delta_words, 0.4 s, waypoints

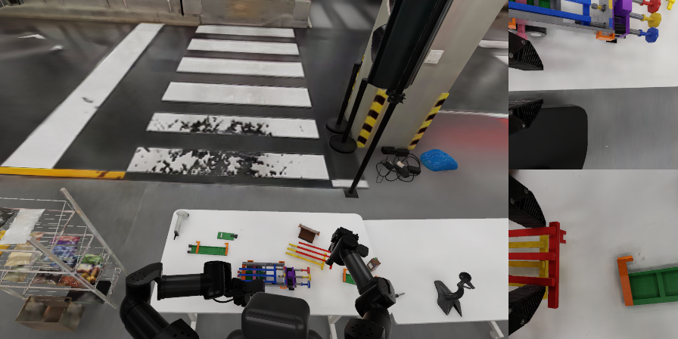R 451 1323 626, -9 99 4, -40 0 -92, 69. L 54 1274 376, 51 86 -1, -2 0 -100, 34. Camera 1398, 2 72 69, 100 -3 0

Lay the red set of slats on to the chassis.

R left 128 up 78 near 40 tipaway 1 ccw 10 tipleft 4 close 41 L right 0 close 1
